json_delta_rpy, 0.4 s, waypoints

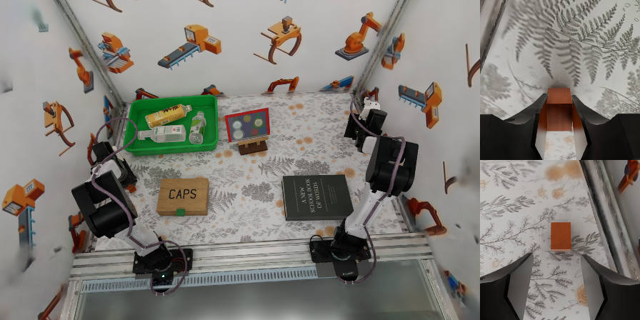R 474 -475 62, 84 -20 -50, -23 -97 1, 54. L 296 465 26, 38 23 -89, 52 -86 0, 25. Camera -193 27 950, 52 -1 -85, -5 -100 -2

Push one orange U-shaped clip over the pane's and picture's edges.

{"right": {"position": {"x": 0.1, "y": 0.0, "z": 0.2}, "rotation": {"roll": 0.0, "pitch": -0.1, "yaw": 0.0}, "grip": 0.56}, "left": {"position": {"x": 64.8, "y": -139.1, "z": 39.7}, "rotation": {"roll": -6.2, "pitch": 7.6, "yaw": 16.4}, "grip": 0.00}}
